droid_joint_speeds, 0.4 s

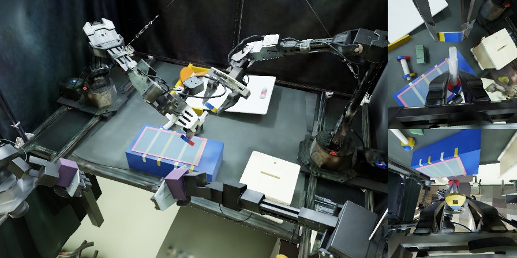R joints -10 -3 22 59 64 73, -111 -66 223, -73 35 -59, -35 -93 -12, 48. L joints -32 31 -28 36 82 -99, -178 -35 174, 45 -38 -81, -50 -85 13, 17. Camera -799 -279 800, 68 27 -68, 37 -93 0

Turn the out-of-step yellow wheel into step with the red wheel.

[0.02, 0.01, 0.02, 0.04, -0.03, -0.05, 0.94, 0.00, 0.00, 0.00, 0.00, 0.00, 0.00, 1.00]
